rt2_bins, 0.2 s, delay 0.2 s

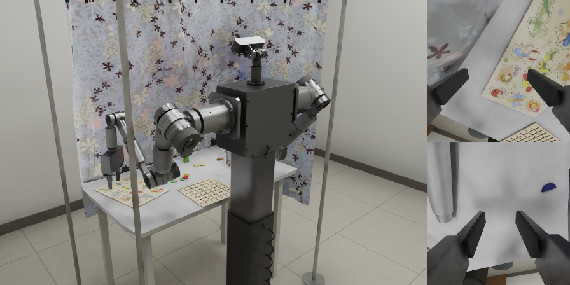R 399 -383 85, -1 2 -100, -39 -92 -1, 36. L 467 428 100, 3 2 -100, 65 -76 0, 80. Camera -1029 1088 868, 72 -61 -34, -64 -76 0

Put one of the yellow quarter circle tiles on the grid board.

0 155 158 129 128 128 183 145 128 128 128 128 128 128 0
